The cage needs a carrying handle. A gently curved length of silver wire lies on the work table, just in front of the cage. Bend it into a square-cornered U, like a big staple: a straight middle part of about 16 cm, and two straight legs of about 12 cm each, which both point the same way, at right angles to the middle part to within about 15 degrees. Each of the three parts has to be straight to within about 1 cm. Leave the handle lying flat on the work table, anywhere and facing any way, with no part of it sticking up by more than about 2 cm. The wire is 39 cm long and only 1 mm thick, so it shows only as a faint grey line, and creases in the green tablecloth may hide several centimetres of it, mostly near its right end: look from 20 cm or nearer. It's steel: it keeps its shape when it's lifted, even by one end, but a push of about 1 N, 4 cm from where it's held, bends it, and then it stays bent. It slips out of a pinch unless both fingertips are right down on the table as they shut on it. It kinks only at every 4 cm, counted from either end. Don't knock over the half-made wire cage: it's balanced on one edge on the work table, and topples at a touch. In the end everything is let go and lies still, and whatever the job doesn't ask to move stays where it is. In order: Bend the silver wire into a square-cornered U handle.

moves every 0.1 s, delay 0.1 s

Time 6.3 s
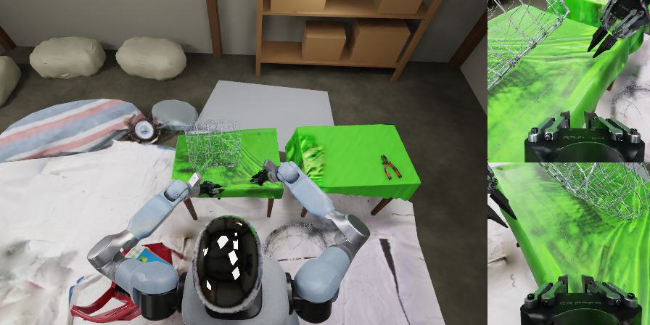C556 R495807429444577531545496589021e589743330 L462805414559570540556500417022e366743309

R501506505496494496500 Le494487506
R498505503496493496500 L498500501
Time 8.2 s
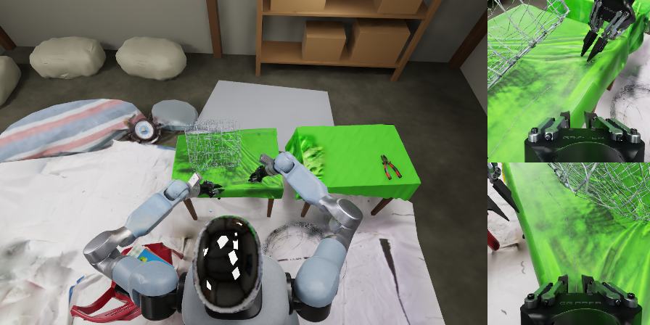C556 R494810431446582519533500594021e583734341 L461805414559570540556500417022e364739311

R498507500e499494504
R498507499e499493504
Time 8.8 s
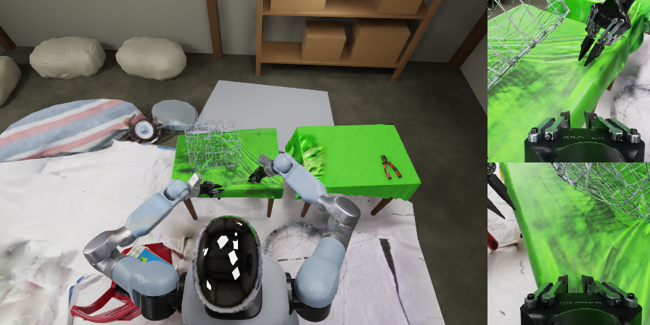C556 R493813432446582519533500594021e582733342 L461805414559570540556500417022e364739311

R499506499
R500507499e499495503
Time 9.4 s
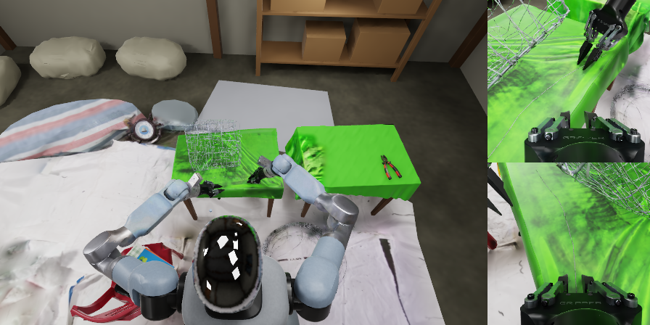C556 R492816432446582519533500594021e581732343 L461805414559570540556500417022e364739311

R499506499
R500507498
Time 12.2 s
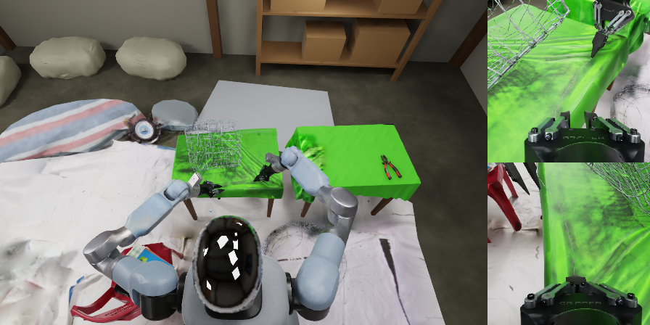C556 R501813429443582504507500600001e580725347 L461805414559570540556500417022e364739311

R515496501501496500500
R513497502
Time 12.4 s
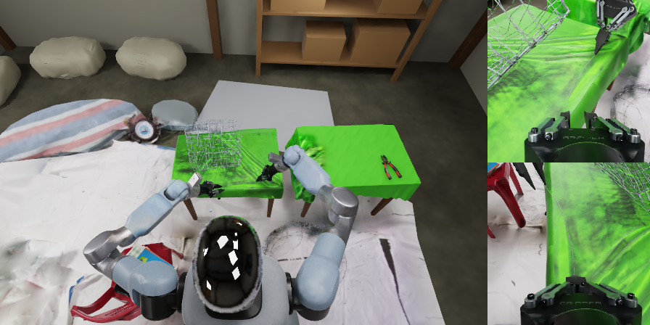C556 R504813428443582502503500600001e581724347 L461805414559570540556500417022e364739311

R510497502500498500500
R510497501
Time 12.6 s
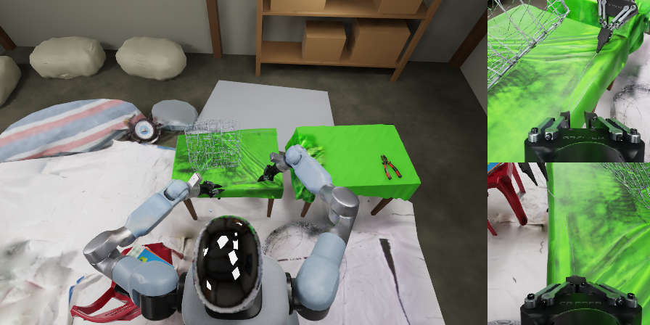C556 R506813428443582501501500600001e581724347 L461805414559570540556500417022e364739311

R509497502501499500500
R508497500501498500500
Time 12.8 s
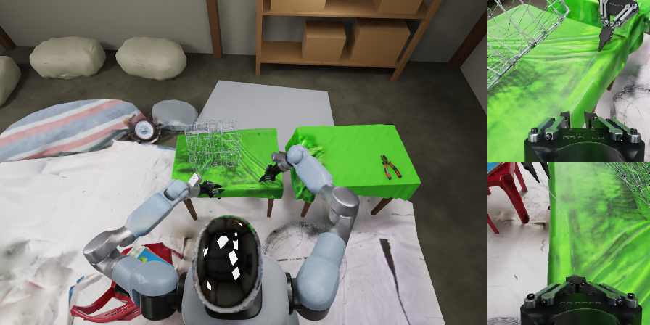C556 R508813428443582500500500600001e581723347 L461805414559570540556500417022e364739311

R509497500500498500500
R506497502
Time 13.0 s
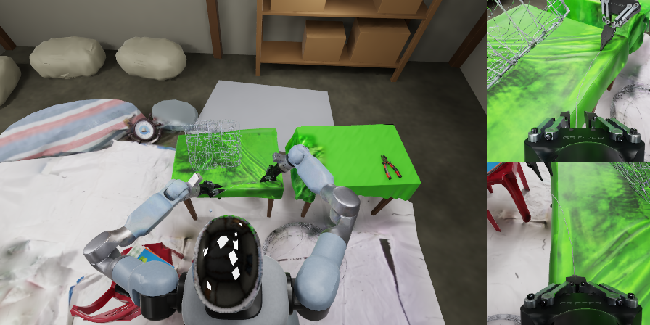C556 R509813427443582499499500600001e581723347 L461805414559570540556500417022e364739311

R503497504
R500497502
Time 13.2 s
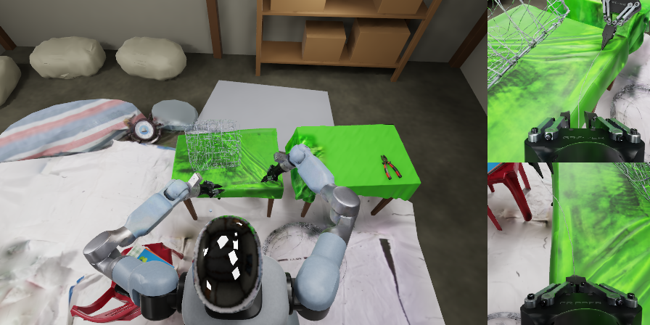C556 R511813427443582499499501600001e581723347 L461805414559570540556500417022e364739311

R499497502
R500497502
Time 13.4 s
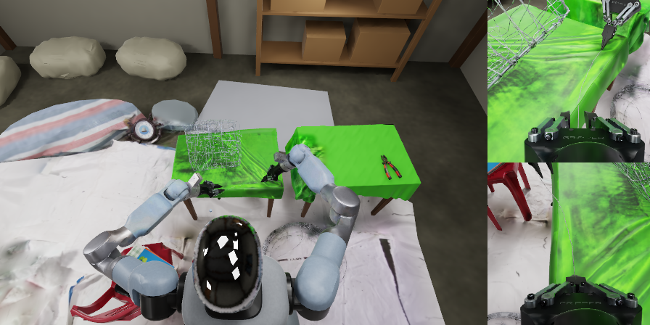C556 R510813428443582499499501600001e581723347 L461805414559570540556500417022e364739311

R500497502
R500497501
R500498501
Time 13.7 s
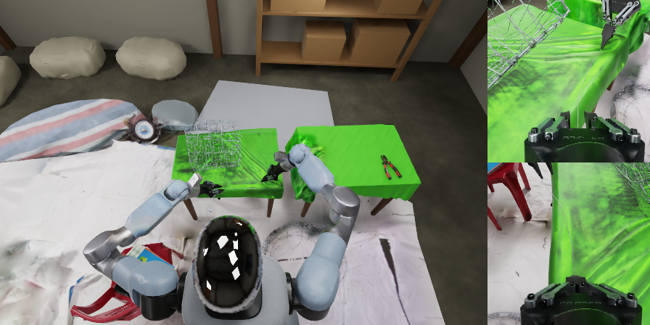C556 R511812428443582499498500600001e581723347 L461805414559570540556500417022e364739311

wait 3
L505507503
L510513506
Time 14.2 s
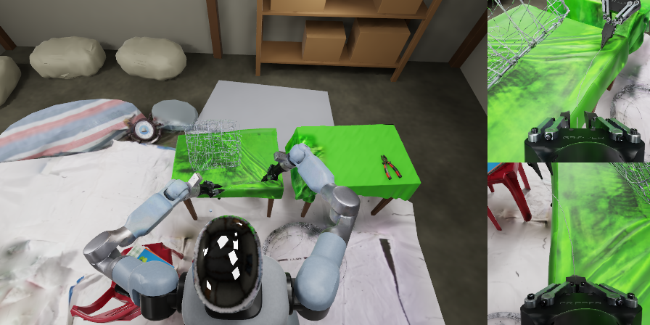C556 R510812428443582499498500600001e581723347 L462805414559570540556500417022e365739312

L509512504
L507510504499500500491
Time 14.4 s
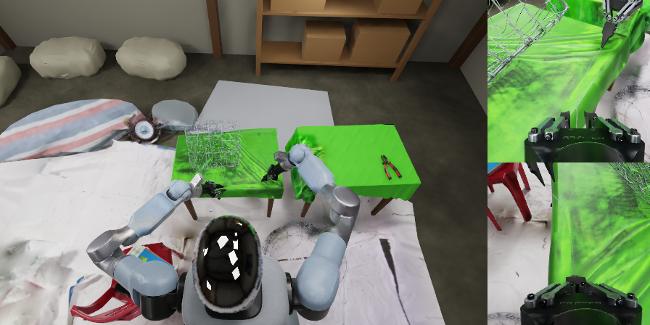C556 R510812428443582499498500600000e581723347 L464807415559570540556500417022e366740313

L506510505500500500491e504497511
L507510504500500500494e503495511
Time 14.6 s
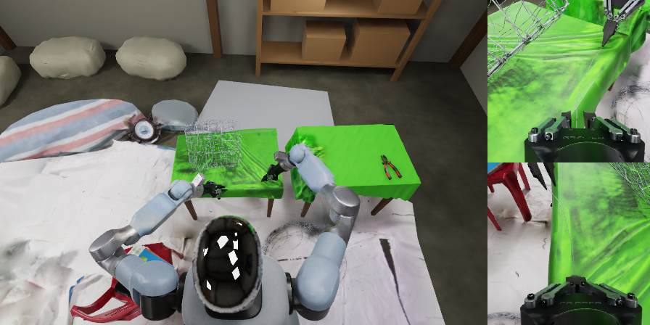C556 R510812428443582499498500600000e581723347 L465809416559570540556500417017e367741314

L504509504
L505506504
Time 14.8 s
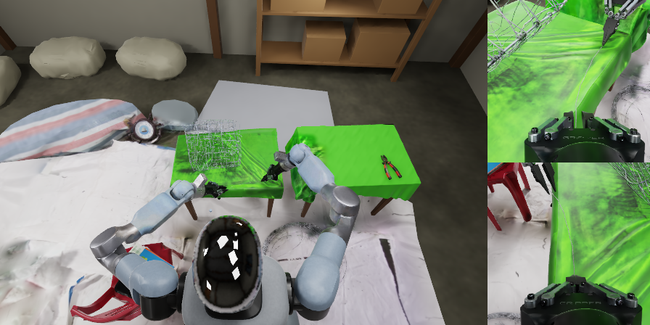C556 R510812428443582499498500600000e581723347 L466811417559570540556500417014e368740316

L504504502
L503504502
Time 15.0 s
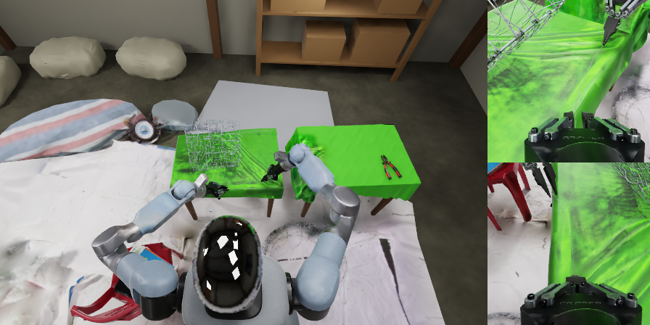C556 R510812428443582499498500600000e581723347 L467812417559570540556500417014e369741317

L503505503e501494508
L504506503e501493510
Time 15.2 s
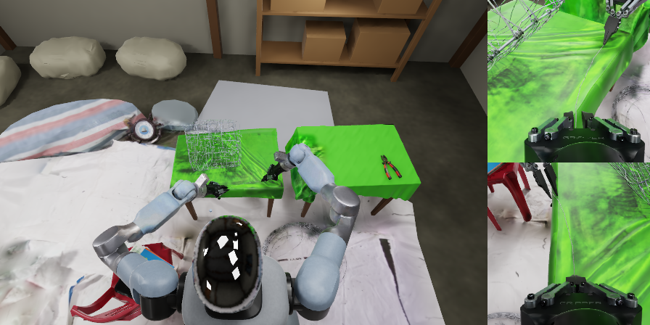C556 R510812428443582499498500600000e581723347 L468813418559570540556500417014e369740318

L502505503
L501503502500501500486
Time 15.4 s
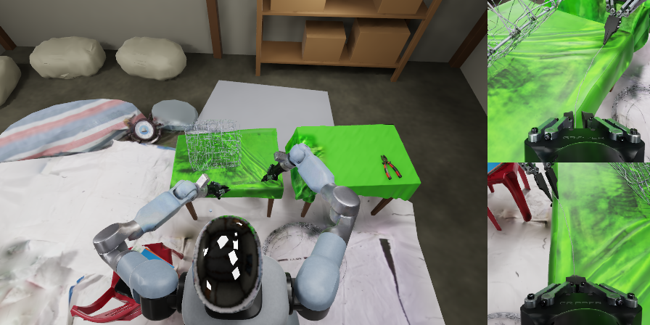C556 R510812428443582499498500600000e581723347 L469814418559570540556500417014e369739319

L502501501500501500486
L500501501500500500494
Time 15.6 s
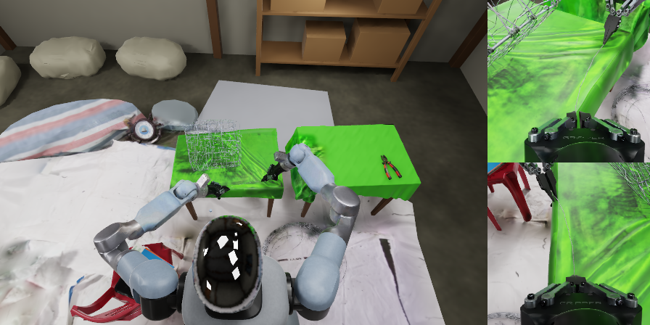C556 R510812428443582499498500600000e581723347 L469814418559570540556500417004e370739320

hold
hold
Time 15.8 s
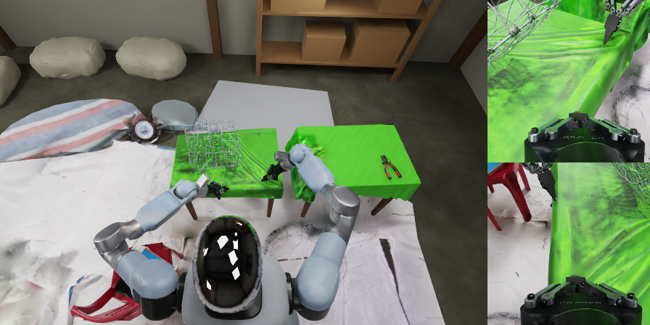C556 R510812428443582499498500600000e581723347 L469814418559570540556500417001e370739320

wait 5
R502500500500497500500 L498500498
R504500500500495500500 L495500496500501500500
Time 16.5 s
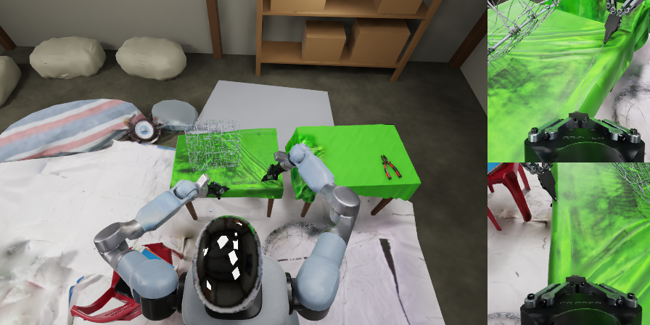C556 R511812428443582498497500600001e581723348 L469814418559570540556500417001e370739320

R505501502500493499500 L493500494500503501500
R506502503500491499500 L492501493500504501500
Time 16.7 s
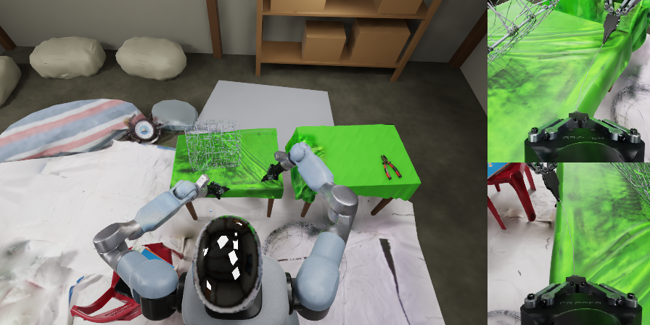C556 R511811427442582496494500600001e580723348 L469814418560570539555500417001e369739319

R507502504501490499500 L493501493500503501500
R509502504501490499500 L493501494499503501500e494489501
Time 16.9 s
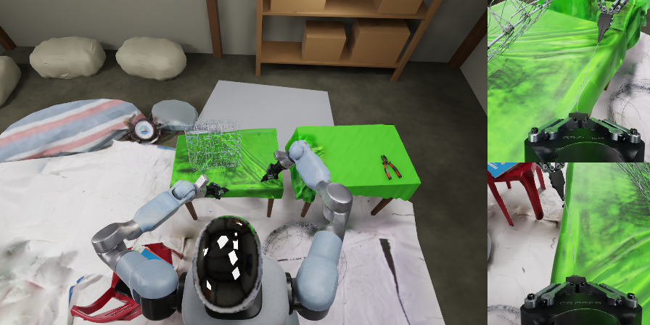C556 R510811427443581490484500599001e574723351 L468814416561570537552500414001e368738319

R509502504500493498500 L494502495499503501500e495489503
R508502505500497498500 L492502498
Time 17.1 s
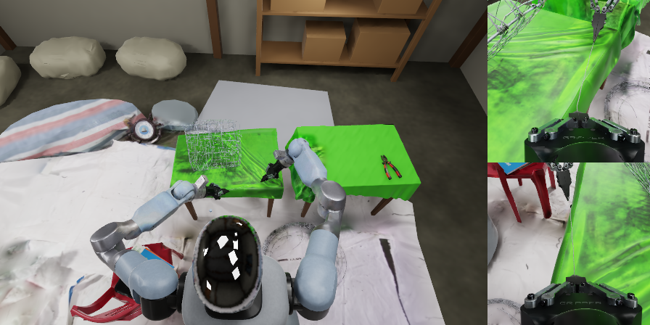C556 R510811427443581486476499597001e570723353 L469813414563570535549499413001e368736319

R509503503500502498500 L492503499500498501500
R510503502500507498500 L493503500500495501500
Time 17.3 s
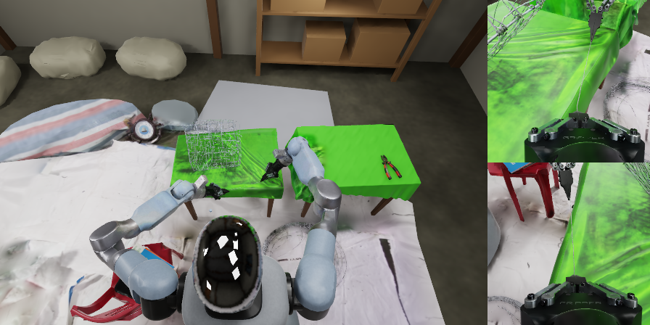C556 R510811427444581485474500597001e568723354 L469813414563570535549500413001e367735320

R510503499500513498500 L493504500499491502500
R509504497500517499500e542493483 L491504500499487502500
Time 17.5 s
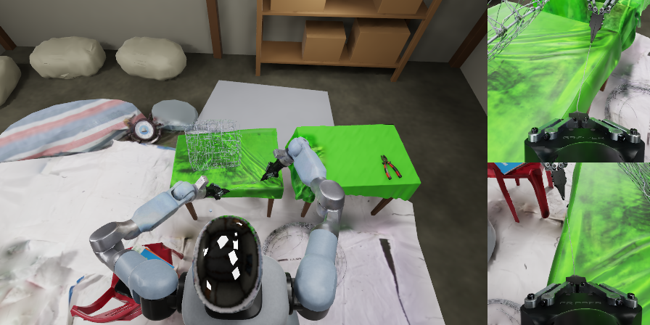C556 R510811428443581489481500598001e572722352 L469813414562569538552500415001e367736319

R509503495500517499500e540494481 L491504500499486502500
R509504495500517497500 L492506499499487502500e497501494
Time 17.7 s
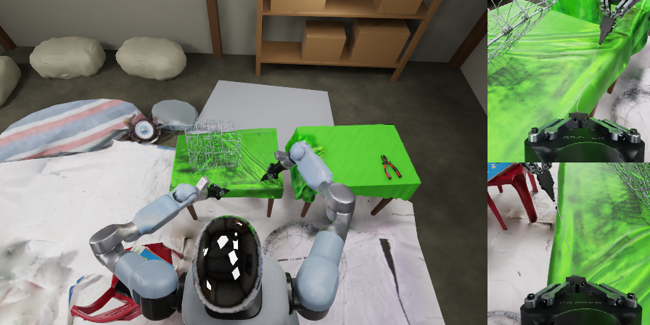C556 R510811428441581497494500600001e580721349 L469813415558569543560499420001e367737317

R508503498500518498500 L491505502500486502500e499501497
R508503497500518499500 L492505501499487502500
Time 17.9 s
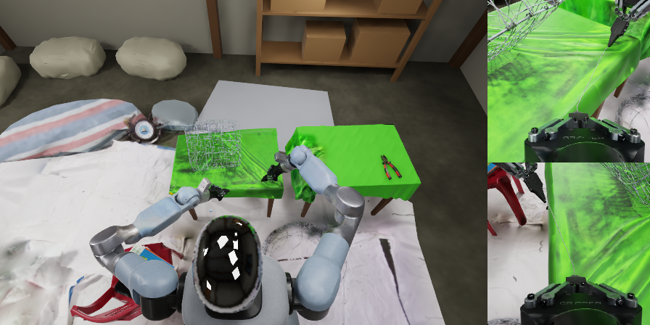C556 R510811428442581504507500600001e586721345 L469813415553569549568499427001e367739316

R508503499500518499500 L493506501499487502500
R508503500500518499500 L493505503499486502500
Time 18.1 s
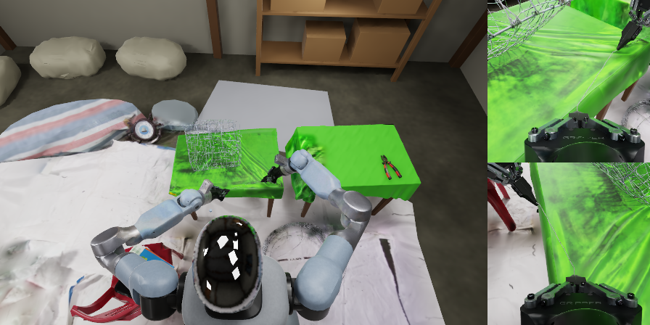C556 R510811427443581511520501598001e591722341 L469813416549569553574499433001e368740316

R508503501501519498500 L493505503499487502500e505505502
R508502501501519498500 L493504504500487501500e505503505
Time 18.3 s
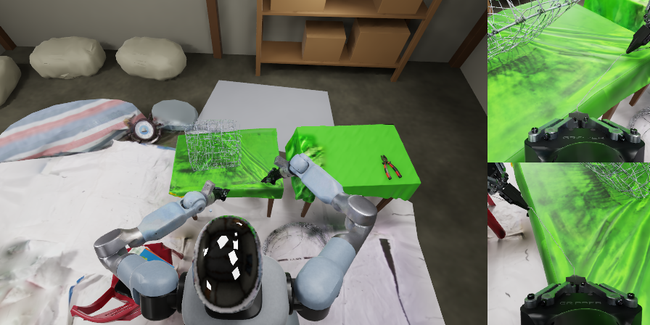C556 R510811427445581518533501594001e594723337 L469813416543570557581499441001e369743316

R507502501500519499500 L493503506500487502500
R508502502500519499500 L494504505499486502500
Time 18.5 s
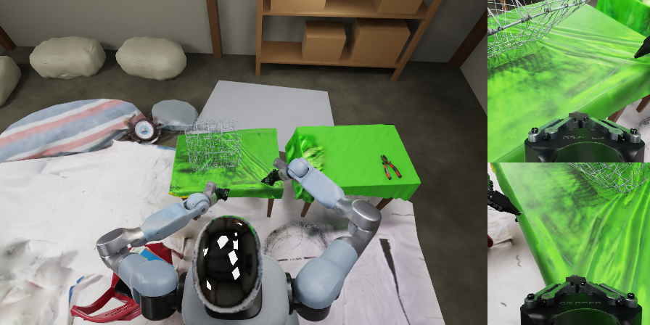C556 R510811427448581526546501589001e597725334 L469813417538570561586499448001e371744317

R508502503500518498500 L495503506500486502500
R507502504501519498500e505504493 L495503507500487502500e512507509
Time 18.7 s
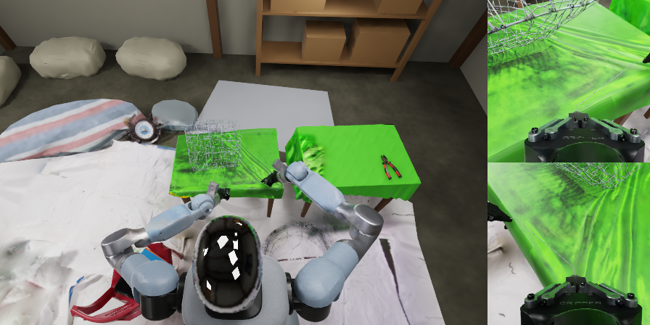C556 R510811428452582532557502582001e598728331 L470813418531570564590499457001e374747318

R506502504501519498500e505493499 L495503508500487501500e512505511
R507502503500517497500 L494502510500487502500
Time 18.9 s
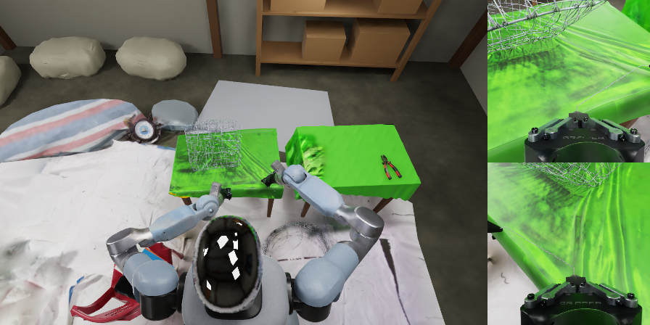C556 R510812429457581539569502573001e599729330 L470814420525570567594499466001e377749319

R506500505501518498500 L495502510500486501500
R505501506501518498500 L494502511500485501500
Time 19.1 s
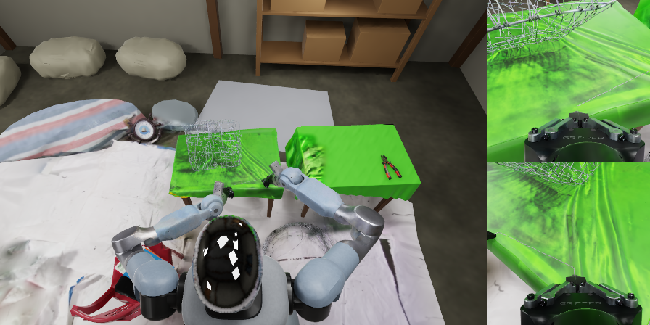C556 R511811430463582544578502563001e598728331 L471813421519570569597499474001e381751321

R503503504500518498500e493506503 L493504511499485502500
R503501506500518499500e491504506 L494502512499486501500e521509511
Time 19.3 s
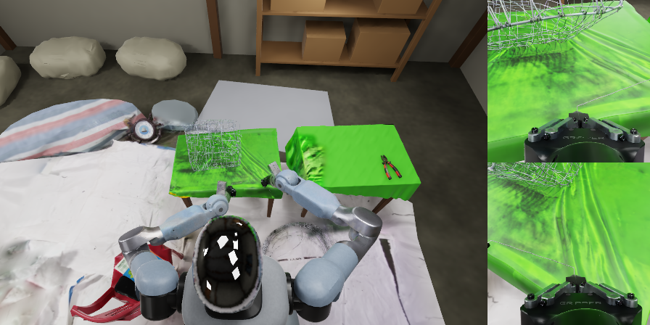C556 R511812431469582548586502551001e597730331 L471814423512570570599499484001e386754323

R503500507501517498500 L494502512500486501500e522508511
R502500508501517498500 L493501513500487502500
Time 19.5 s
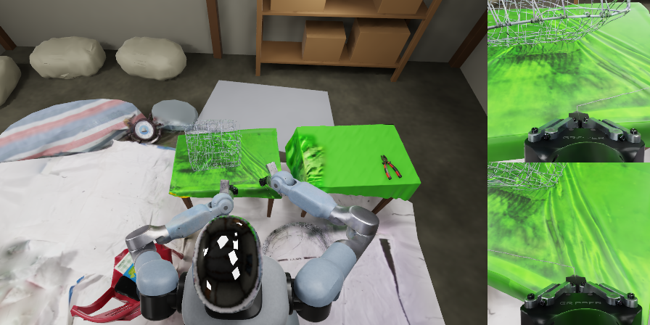C556 R511812432476582552592502540001e595731333 L472814425506571571600498494001e391757325

R502501504500511499500 L493502508500491502500
R502500504501509500500e495490510 L493501508500492501500
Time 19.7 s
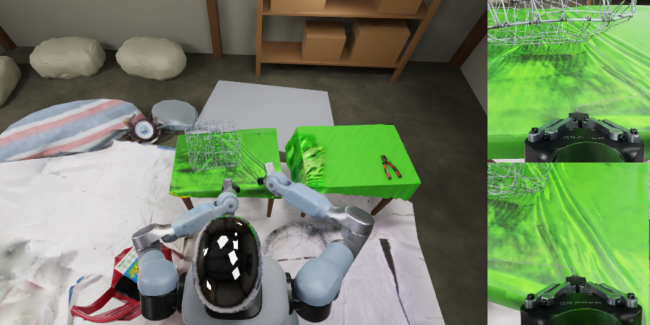C556 R511812433482582554595501530001e592733334 L472814427500571571600499501001e395758327

R503500506501510499500e494487513 L495500508500492501500
R503499507501509497500 L495500508500493501500
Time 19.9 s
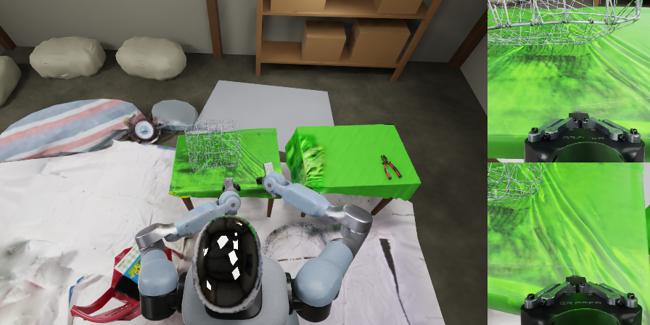C556 R510812434485582555597502523001e591732336 L472814428496571571600499506001e398759327

R503500506500508499500 L495500507500494501500
R504501505500508500500 L496500507500494500500
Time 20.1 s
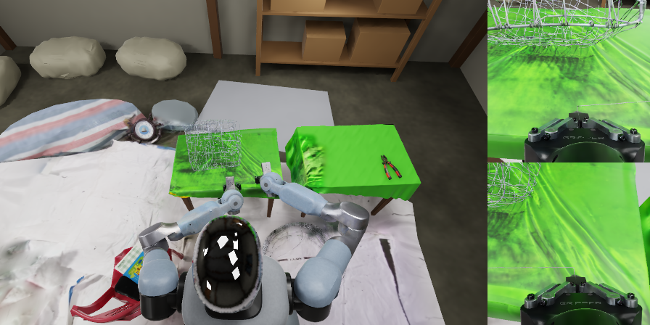C556 R510812435489582556598501517001e589732338 L472814429493571570599500511001e401760328

R504501506500509499500e492497508 L497500508500493500500
R503502505500508499500e492495509 L496500507500494501500
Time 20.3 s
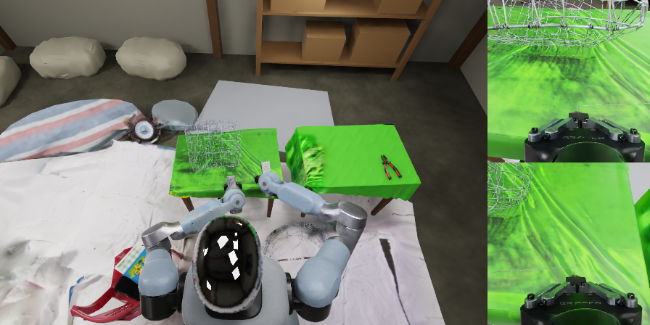C556 R510812435492582557599502511001e588732339 L472814430490571570599499515001e403761329

R504500504500504499500 L497499505500497501500
R504501502 L496499502
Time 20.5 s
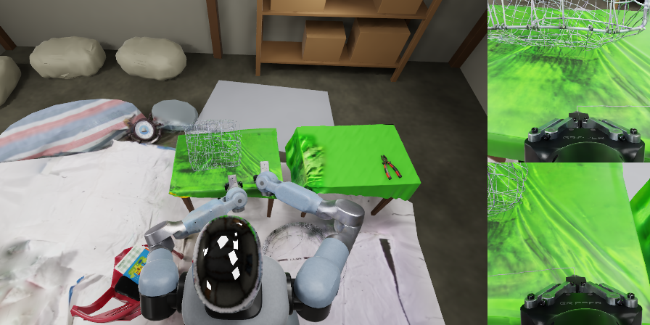C556 R510812436495582557600501507001e586731340 L472814431488571570598500518001e406761330

R504501502 L496499502e501503497
R504501502 L496499502
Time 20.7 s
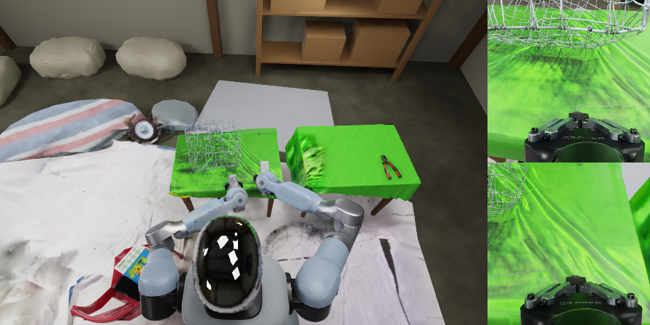C556 R510812436495582557600502507001e586731340 L472814431487571569598500518001e406761330

R504501501 L496500501
R504501501 L496500501
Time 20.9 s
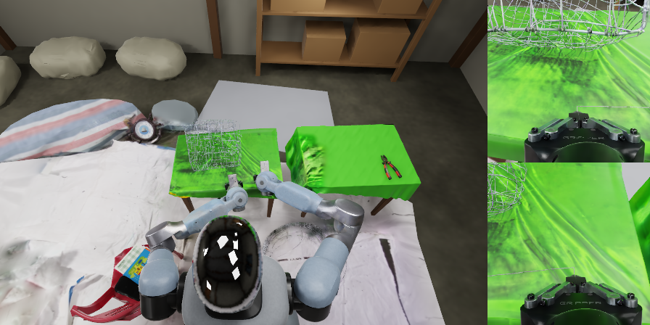C556 R510812436495582557600502507001e586731341 L472814431487571569598500518001e406762330

R503501501 L496500501
R503501501 L496500500
R501500501 L498500500
R500499500 L501500500
L501500500500499500540
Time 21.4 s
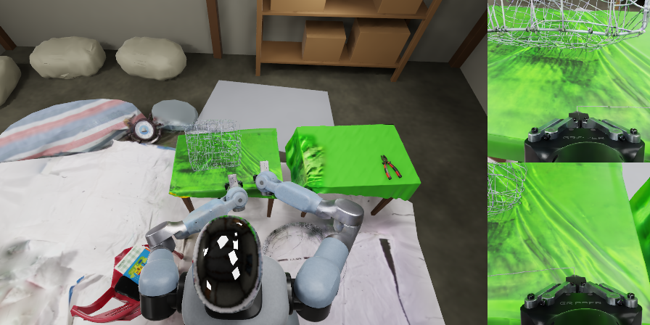C556 R510812436495582557600501506001e586731341 L472814431487571569598500518001e406762330

L500500500500500500540
R498499500 L501500500500501500540
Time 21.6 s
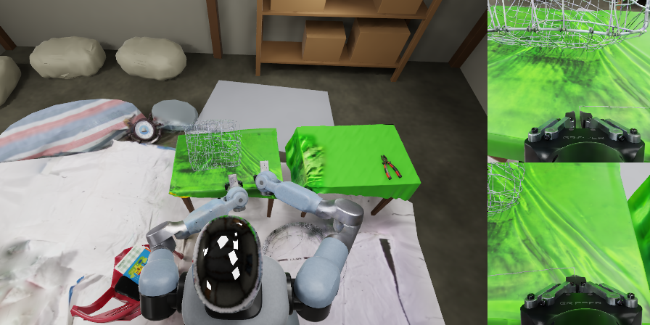C556 R511812437496582557600500506001e586731341 L471814432486571569598500520019e407762330

R496499499 L504500500500501499521
R497499499 L506499499500501499509
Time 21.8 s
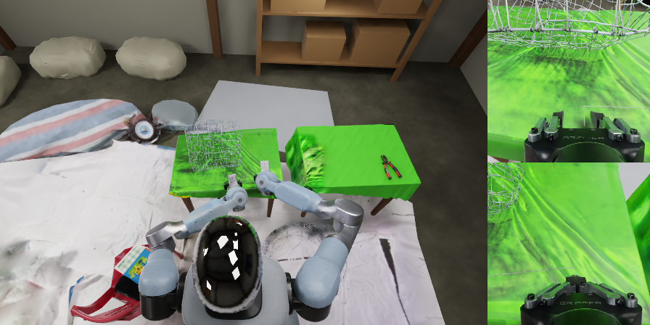C556 R511812437497582557600500506001e586731341 L470814432486571569598501520045e406762330

R497499499 L505499499
R497499499 L505499499
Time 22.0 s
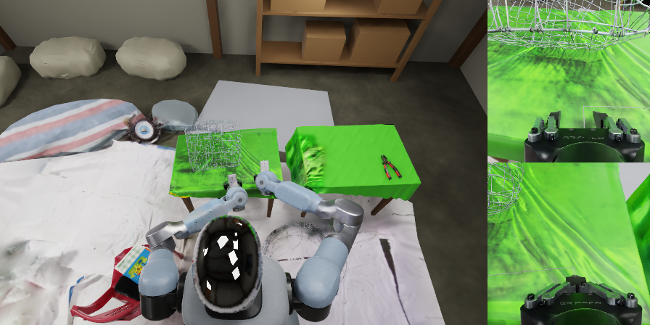C556 R511812437497582557600500506001e586731341 L471814432486571569598500520050e407762330

R497499499 L503499500
R497499499 L502499500
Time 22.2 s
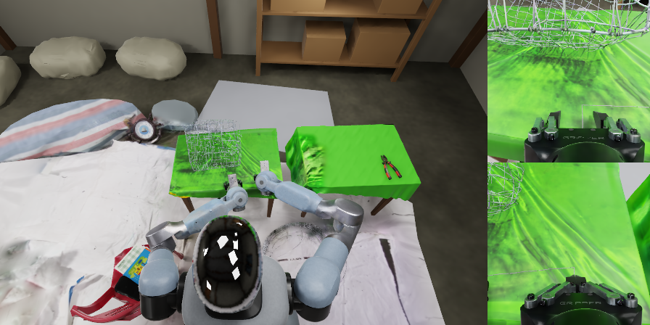C556 R511812437496582557600500506001e586731341 L471814432486571569598500519050e407762330

R498499499 L502492495
R498499499 L503485490
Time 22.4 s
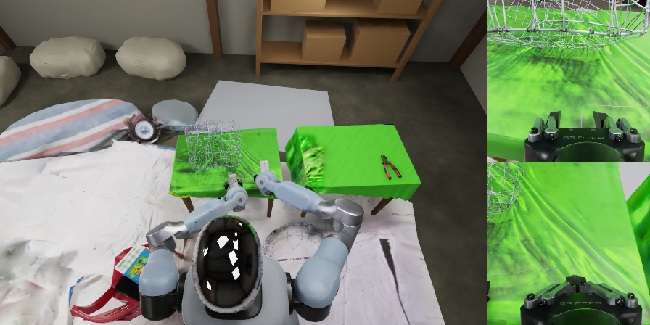C556 R511812437496582557600500506001e586731341 L472814431486571569598500519050e407762330

R498500499 L505478483
Re500492504 L505475478
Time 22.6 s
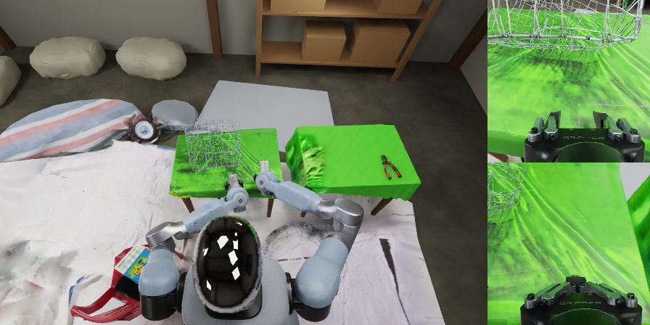C556 R511812437496582557600501506001e586731341 L472810429486571569598500519050e406762329

Re500491504 L505482484
R501499507 L505483483
